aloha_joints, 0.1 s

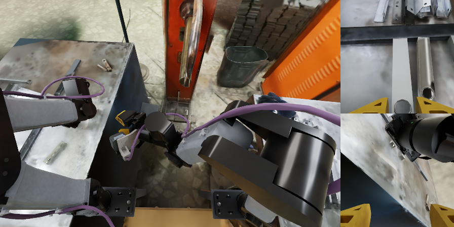R joints 56 113 38 62 -15 -63, 230 185 90, 32 92 -21, 54 1 84, 48. L joints 14 97 37 2 -50 -52, 283 431 45, 15 83 -54, 99 -16 2, 18. Camera 48 7 539, 45 2 -89, 2 -100 -1
[0.250, 1.693, 0.647, 0.041, -0.874, -0.905, 0.20, 0.974, 1.966, 0.662, 1.082, -0.261, -1.099, 0.51]

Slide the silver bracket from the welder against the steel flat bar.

[0.263, 1.733, 0.606, 0.143, -0.947, -0.888, 0.13, 0.974, 1.966, 0.662, 1.082, -0.261, -1.099, 0.52]
